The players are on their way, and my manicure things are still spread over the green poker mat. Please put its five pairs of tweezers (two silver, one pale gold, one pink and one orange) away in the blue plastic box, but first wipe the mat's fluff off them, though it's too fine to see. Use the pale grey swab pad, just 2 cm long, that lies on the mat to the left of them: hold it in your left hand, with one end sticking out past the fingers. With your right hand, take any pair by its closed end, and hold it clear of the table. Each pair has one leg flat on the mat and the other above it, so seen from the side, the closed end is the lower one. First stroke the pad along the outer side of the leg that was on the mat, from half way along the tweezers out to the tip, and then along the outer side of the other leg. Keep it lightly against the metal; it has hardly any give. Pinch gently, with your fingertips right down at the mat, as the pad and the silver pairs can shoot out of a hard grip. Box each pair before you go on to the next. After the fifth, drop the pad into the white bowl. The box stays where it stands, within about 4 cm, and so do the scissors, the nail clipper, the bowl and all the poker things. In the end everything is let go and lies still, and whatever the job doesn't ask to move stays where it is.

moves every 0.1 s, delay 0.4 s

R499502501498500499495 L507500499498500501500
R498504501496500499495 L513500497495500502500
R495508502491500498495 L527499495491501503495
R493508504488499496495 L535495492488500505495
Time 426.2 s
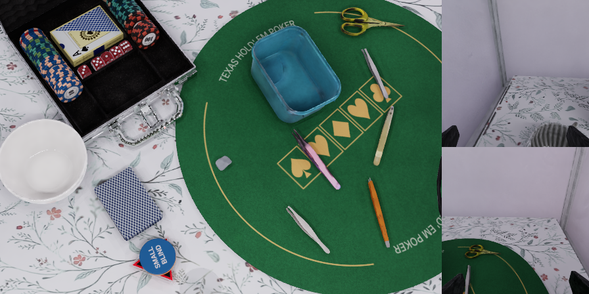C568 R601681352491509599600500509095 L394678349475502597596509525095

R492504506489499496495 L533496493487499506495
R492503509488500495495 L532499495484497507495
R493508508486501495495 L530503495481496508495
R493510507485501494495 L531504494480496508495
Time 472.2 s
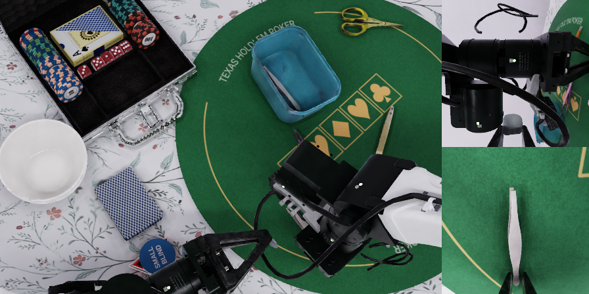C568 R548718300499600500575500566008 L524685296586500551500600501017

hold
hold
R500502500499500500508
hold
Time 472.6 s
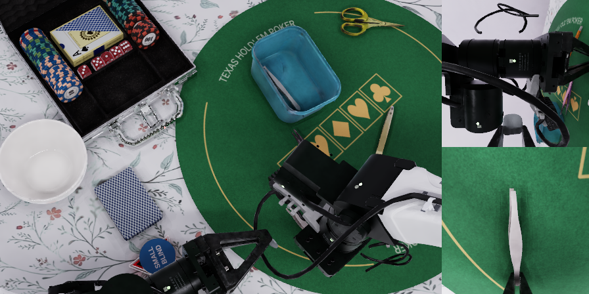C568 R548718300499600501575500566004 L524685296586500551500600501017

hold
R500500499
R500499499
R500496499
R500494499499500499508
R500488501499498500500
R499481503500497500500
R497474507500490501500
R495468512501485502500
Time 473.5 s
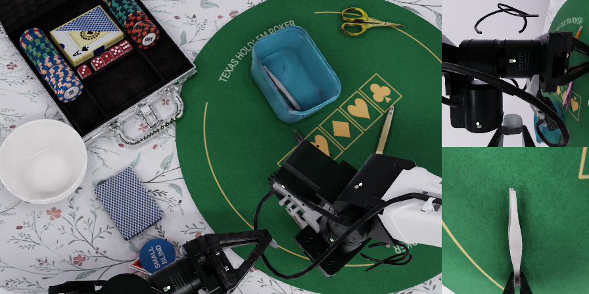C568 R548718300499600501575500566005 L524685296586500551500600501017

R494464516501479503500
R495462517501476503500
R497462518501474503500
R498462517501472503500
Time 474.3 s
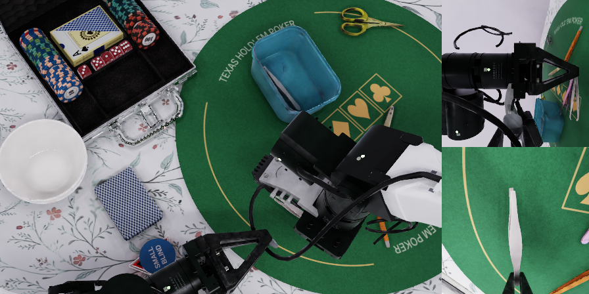C568 R546709305499600500557500582005 L524685296586500551500600501017

R499466514500471502500
R500467513500471502500
R500467512500471502500
R499467512500471502500
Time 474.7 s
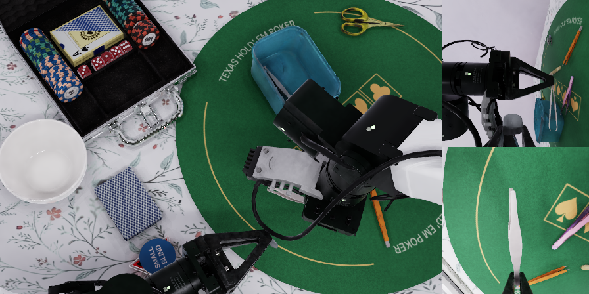C568 R544701311497600502533499595005 L524685296586500551500600501017

R499466512500471502500
R499466512499471502500
R499469509499471502500
R499471505500471502500
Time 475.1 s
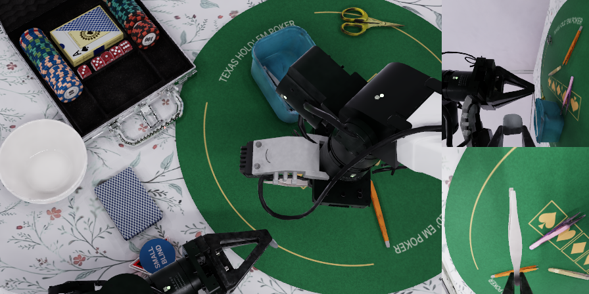C568 R542693317496600503502497600005 L524685296586500551500600501017

R499478496500471502500
R498482490500471503500
R496486487500472503500
R495486485501472504500
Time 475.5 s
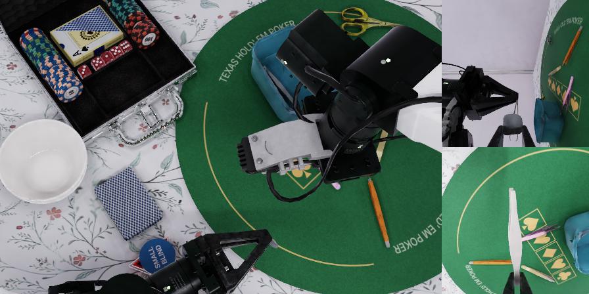C568 R541686322495600503479496598005 L524685296586500551500600501017

R494486483501472504500
R493486481501474504500
R495486483501478505500
R496485484502480505500
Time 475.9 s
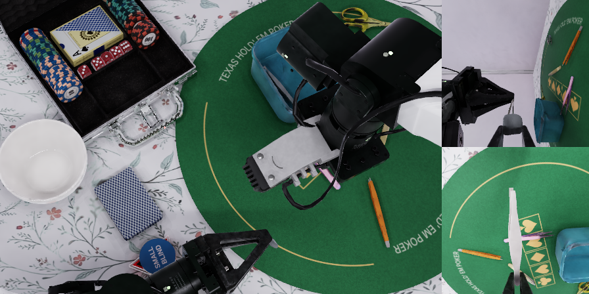C568 R540684321495600502451496587005 L524685296586500551500600501017

R496484484502481506500
R495483485503482506500
R494484486503484506500
R495484488502487506500
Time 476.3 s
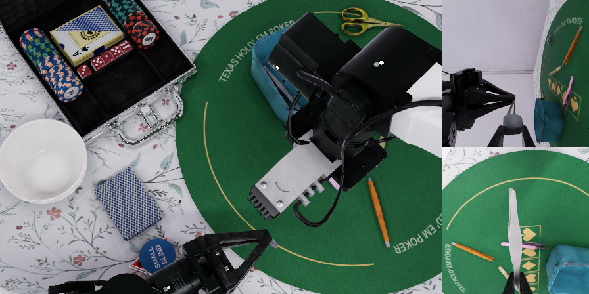C568 R538685318495600500432497573005 L524685296586500551500600501017

R497485491502491505500
R498485492501495505500
R498485492501497505500
R499485492501498505500
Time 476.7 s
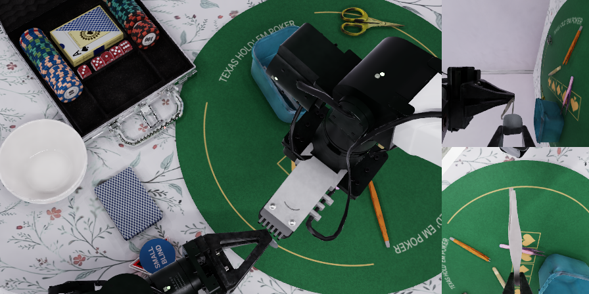C568 R538684316495600500422496563005 L524685296586500551500600501017

R499485493501499505500
R499487494501499504500
R499491496500500503500
R500498497
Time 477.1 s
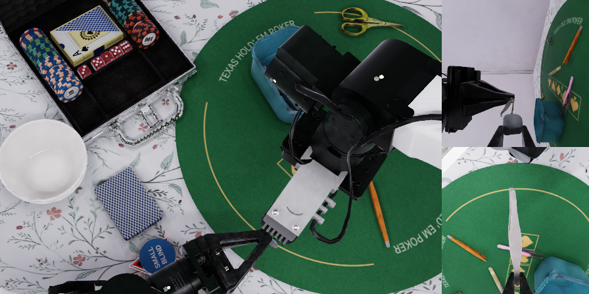C568 R537684315494600500418495558005 L524685296586500551500600501017

R500502498
R501502499
R501502499
R501502499
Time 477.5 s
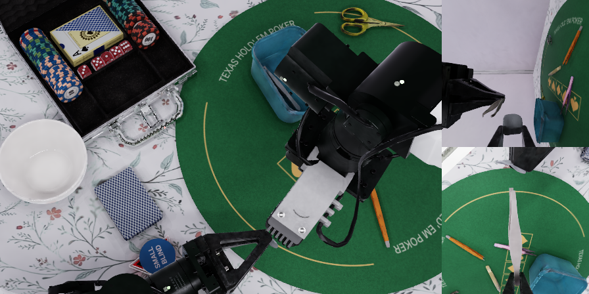C568 R536680314489599502418490557005 L524685296586500551500600501017

R501502500
hold
hold
hold
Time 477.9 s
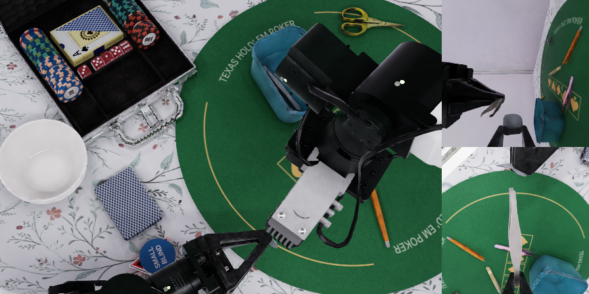C568 R536680314489599502418490557005 L524685296586500551500600501017

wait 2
R494503493500496499500
R487504484499493499500
R481504476499489499500
R479504473499488499500
R482505474499489499500
R484506476499490498500
R489506482499493498500
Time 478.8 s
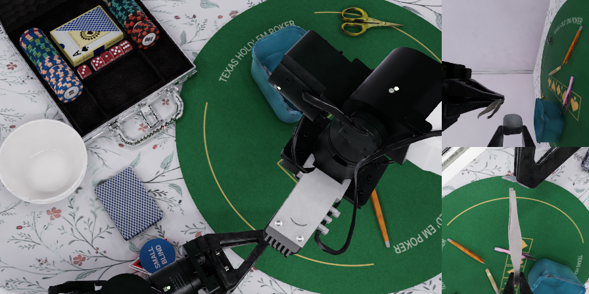C568 R535680312489599501417490555005 L524685296586500551500600501017

R493508488499495498500
R498507495499498498500
R500507498
R501507500
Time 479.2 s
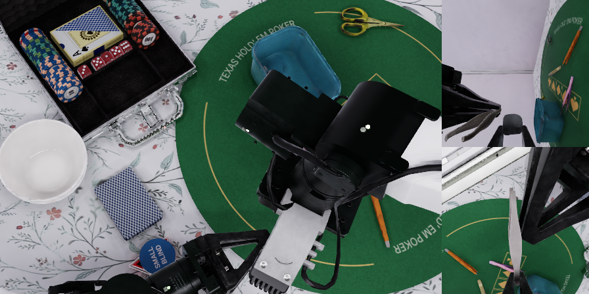C568 R528680302489599499410491542005 L524685296586500551500600501017

R501506502499500498500
R502506505499501498500
R503506508499502498500
R505504512499504499500
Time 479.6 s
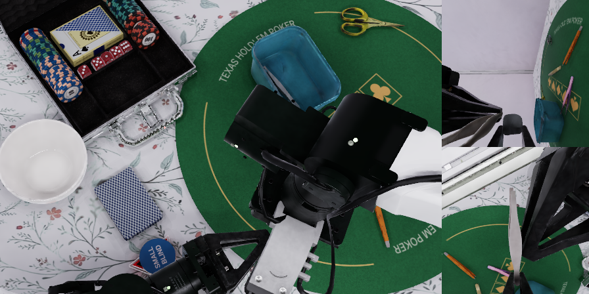C568 R527681300490600498409492540005 L524685296586500551500600501017

R506503515500505499500
R508503518500506499500
R509503519500507499500 L500498500
R510503520500507499500 L500497500
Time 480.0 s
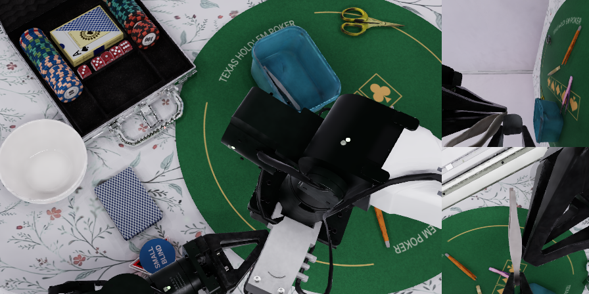C568 R527683300492600497408494540005 L524685296586500551499600501017

R511503520500507499500 L500496500
R511503519500507499500 L500496500
R511504519500506499500 L500496500
R510504518500506499500 L500496500
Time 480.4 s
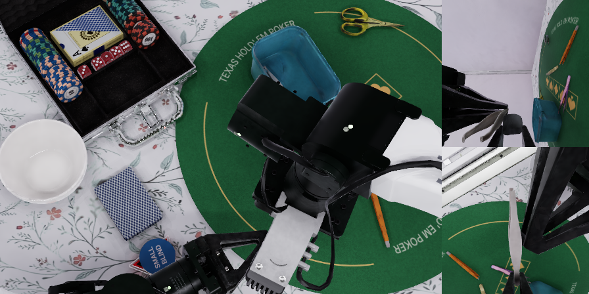C568 R528684302493600497410495543005 L524686296586501551498600500017

R511504518500506499500 L500496500
R511503517500506499500 L500496500
R510503515501505499500 L500497500
R509502513501505499500 L500497500
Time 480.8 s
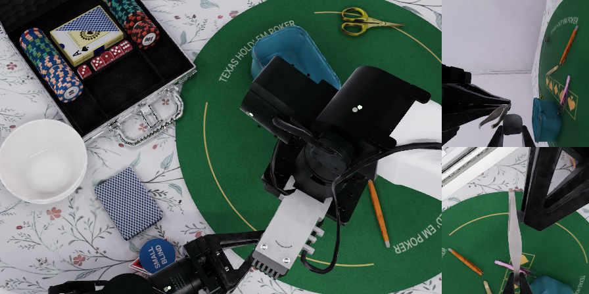C568 R531684306493600496413496549005 L524686296586501551498600500017

R509503509500504498500 L500499500
R510505507500503498500
R512506505499503497500
R512506503499503497500 L501504500
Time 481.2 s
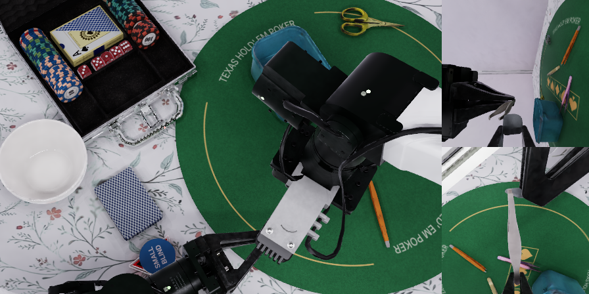C568 R534685310493600496416497554005 L524685296586500551499600501017

R510505503500502498500 L501505500
R508504503 L501505500
R507502504 L500504500
R506500505 L500504500
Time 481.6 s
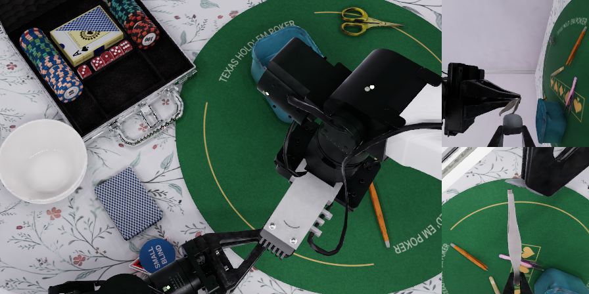C568 R535686311494600495417497555005 L524684296586498551502600501017

R505500505 L500504500
R505500505 L500504500
R503499504 L500503500
R501498503
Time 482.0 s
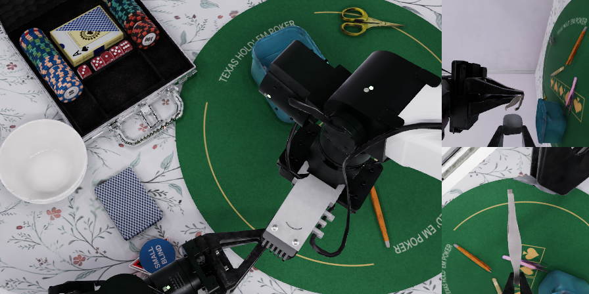C568 R537687310495600494417499555005 L524684296586498551502600501017

R499498502
R499498501
R499498500
R499498500
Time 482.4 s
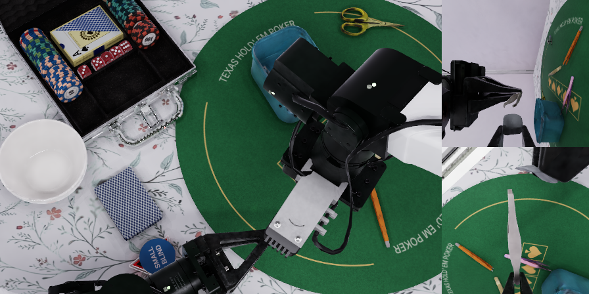C568 R538687311496600494418500557005 L524685296586500551500600501017

R500498500
R500498499
hold
hold
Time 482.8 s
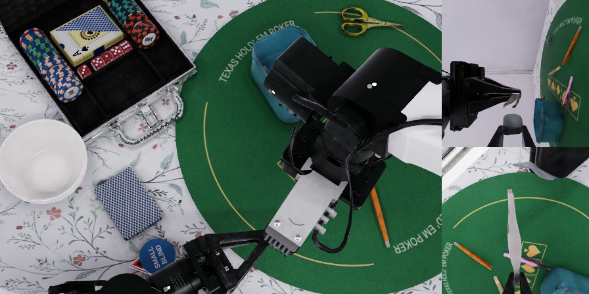C568 R538687312495600495418499557005 L524685296586500551500600501017

hold
hold
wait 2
R503514498496500496500
R506527496492501492500
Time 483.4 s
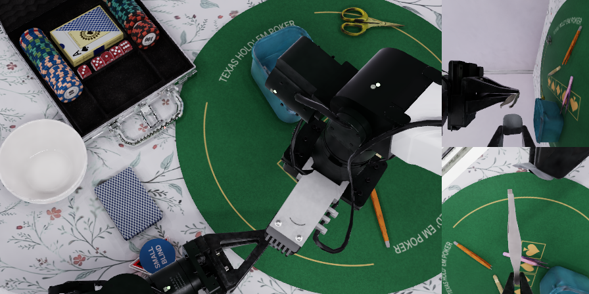C568 R538686312495600495418498557005 L524685296586500551500600501017

R498527489492497492500
R490525483493493493500
R482514478496491496500
R478505476498489498500
R480503480499491499500
R483501486500493500500
R485500491500495500500
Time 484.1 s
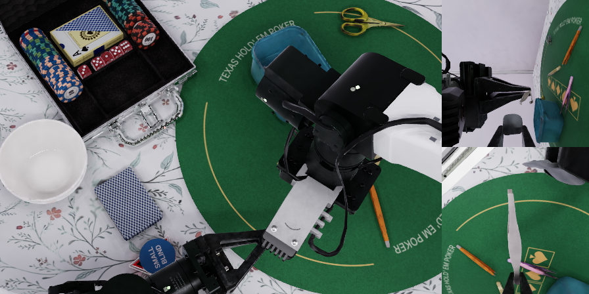C568 R538692310500600491416505555005 L524685296586500551500600501017

R485499493500495501500
R484498494501496501500
R484497496501496501500
R486497498501497501500
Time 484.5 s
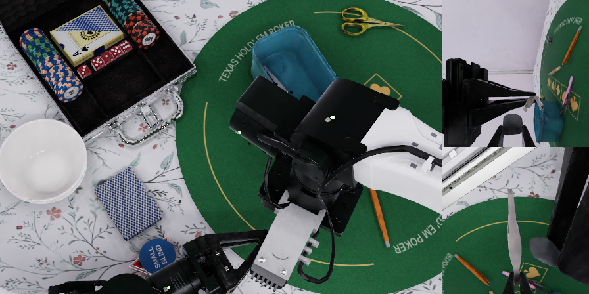C568 R533692304501600491412505547005 L524685296586500551500600501017

R487497498501497501500
R489498497
R490497497500498501500
R491496497
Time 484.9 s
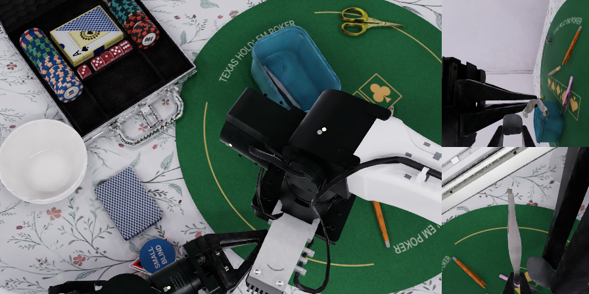C568 R530691301501600492410504543005 L524685296586500551500600501017

R492496499
R493496499
R493496499
R493496499
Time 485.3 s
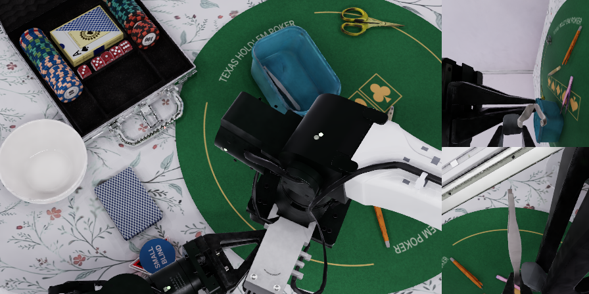C568 R529691300500600492409504541005 L524685296586500551500600501017

R493496499
R493496499
R494498499
R498501498
R500503499
R500504499
R500503499
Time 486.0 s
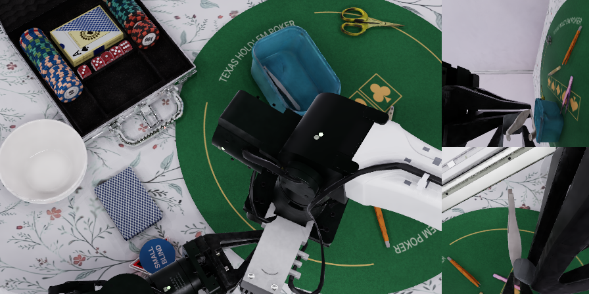C568 R528689300499600493409502541005 L524685296586500551500600501017

R500502500
hold
hold
R499499500501500501500
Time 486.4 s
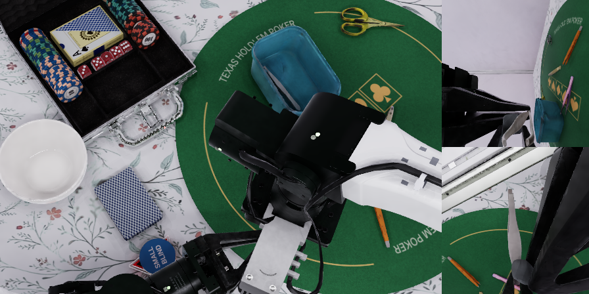C568 R527689300500600493408503540005 L524685296586500551500600501017

R499497499501500502500
R500497500
R500497502
R501497505501502502500
R502497508501503502500
R504497511501504502500
R505498515501505502500
R507498518501506502500
R508498519501507502500
R508498519501507502500
R508498519502507502500
R509497519502507502500
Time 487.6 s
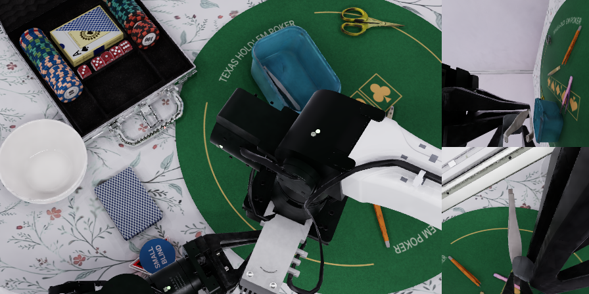C568 R528689301500600492409503541005 L524685296586500551500600501017

R509497519502507502500
R509497518502507502500
R508497517502506502500
R507497515502505502500
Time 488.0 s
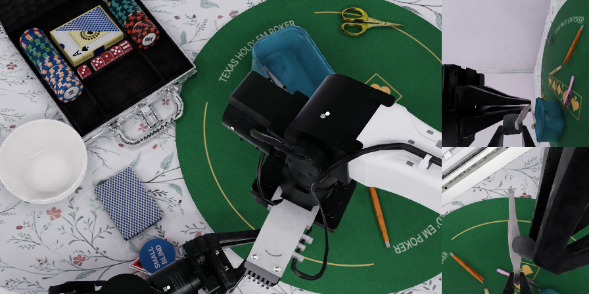C568 R531690305500600492412504546005 L523685297586499551501600501017

R507498514502505502500
R508498514502505502500
R508498513501505501500
R507499511501504501500
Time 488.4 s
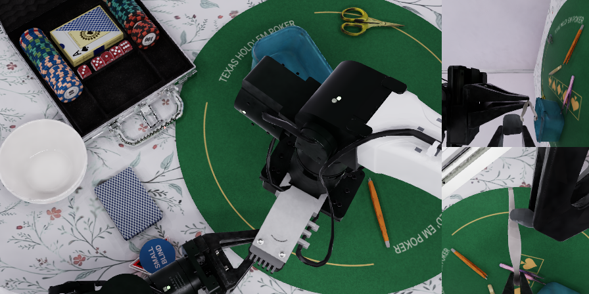C568 R533690308499600492414504551005 L523685297586499551501600501017

R504499509501503501500 L501498500
R503499507501502501500 L500496500
R502499506 L500495500
R502498506 L500495500
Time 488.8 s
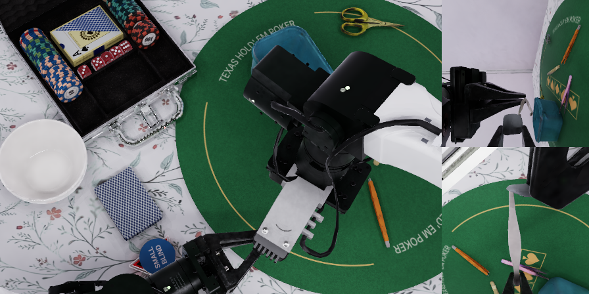C568 R535690310499600492416504553005 L523686297586500551499600501017

R502498506 L500495500
R502498506 L500495500
R502499506 L500495500
R501499504 L500496500
R500499502 L500496500
L500496500
L500496501
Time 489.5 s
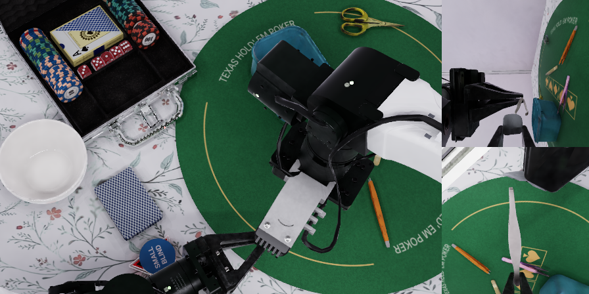C568 R536690312499600492417503555005 L524686296586501551498600500017

L500497501
L500497500
L500498500
hold
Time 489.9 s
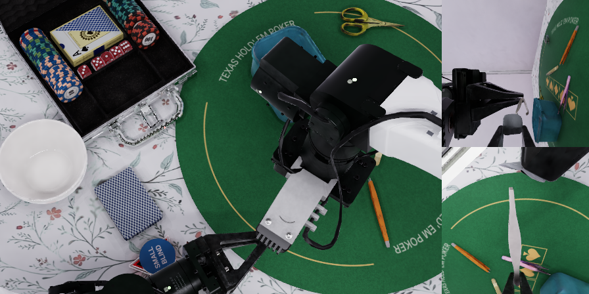C568 R536690312499600493417503556005 L524686296586501551499600500017

hold
R500499501501503500500
R501499502501505500500
R502499505501512500500
R504500508501519499500
R505500513501525499500
R505501517501528498500
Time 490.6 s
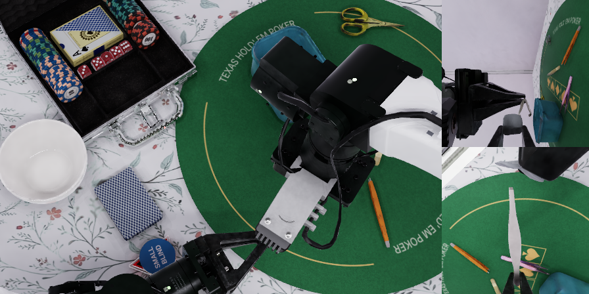C568 R536690313498600493417502556005 L524686296586500551500600501017

R504502520501529498500
R504506521501530497500
R505508521500530496500
R505508521500531496500
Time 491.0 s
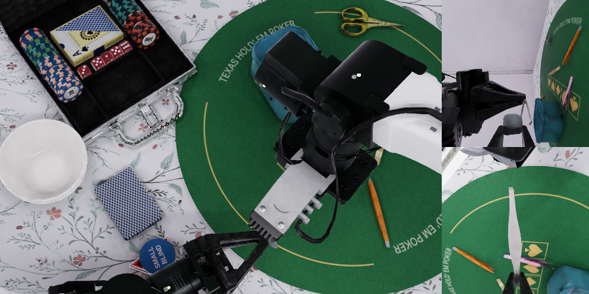C568 R537689315497600494426502568005 L524685296586500551500600501017

R504507522501531497500
R505507521501531497500
R505507521501531497500
R505507523501531497500
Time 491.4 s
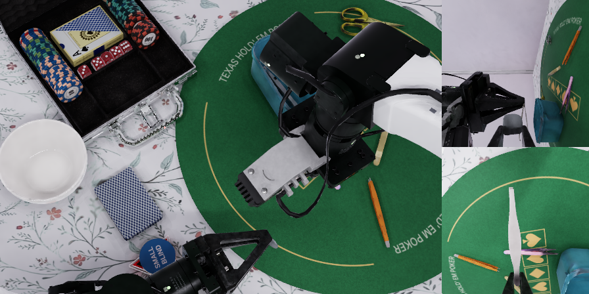C568 R537689320496600495444502583005 L524685296586500551500600501017

R505507523501531497500
R505507523501531497500
R506507521501531497500
R506507521501531497500
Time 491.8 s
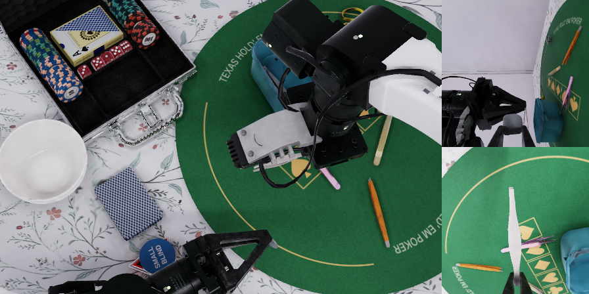C568 R538691326496600496468502595005 L524685296586500551500600501017

R506507520500531497500
R506507521500531497500
R507508521500531497500
R508508519500531497500
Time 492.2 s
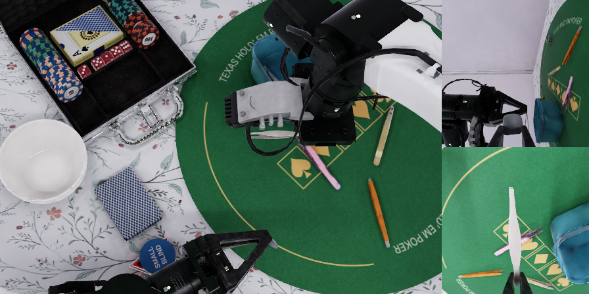C568 R538692334496600499499501600005 L524685296586500551500600501017

R509508519500532497500
R508507519500532497500
R508507519500532497500
R508507519500531497500
